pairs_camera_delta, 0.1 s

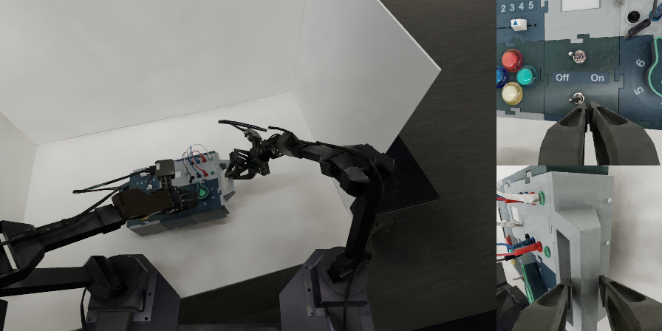R -52 32 946, -69 44 57, 71 27 65, 25. L -219 114 859, -13 15 98, 99 -10 14, 0. Camera 957, 0 -53 -85

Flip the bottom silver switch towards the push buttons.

R: position x=-2 y=-4 z=-5 rotation rx=+0.7 ry=-0.4 rz=+0.2 grip=-25 | L: position x=+6 y=-7 z=-12 rotation rx=+0.2 ry=+0.5 rz=+0.1
